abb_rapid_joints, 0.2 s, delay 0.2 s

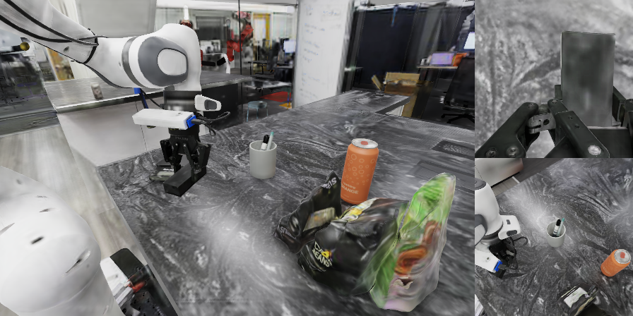R joints 2 -32 11 -151 4 109 -8, 309 71 69, -18 -7 -98, -28 96 -2, 49. Camera 11 -383 385, 66 60 -45, 66 -75 -4
MoveAbsJ [2.3,-31.8,10.9,-151.0,3.9,109.0,-8.5], vmax, fine, tool0;
g_MoveTo 49.3;

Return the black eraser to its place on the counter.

MoveAbsJ [-1.3,-41.1,5.4,-159.3,2.0,108.6,-13.6], vmax, fine, tool0;
g_MoveTo 9.4;
